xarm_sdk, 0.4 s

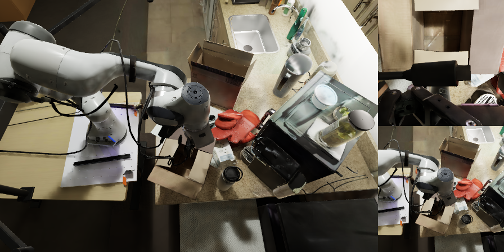R 433 -233 379, 0 0 -100, 43 90 0, 87. Camera 390 -531 1128, 4 45 -89, 100 -9 0
arm.set_servo_cartesian([432.7, -233.3, 379.3, 180.0, -0.2, 154.7])
arm.set_gripper_position(848)

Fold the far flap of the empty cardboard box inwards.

arm.set_servo_cartesian([432.9, -233.3, 381.8, 180.1, -0.3, 154.5])
arm.set_gripper_position(850)
